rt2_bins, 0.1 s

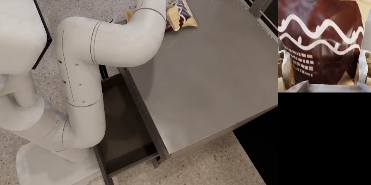R 631 186 27, 19 -8 -98, -1 -100 8, 125. Camera 227 -329 684, 18 36 -91, 89 -45 0

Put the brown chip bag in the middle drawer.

0 125 127 135 129 127 128 124
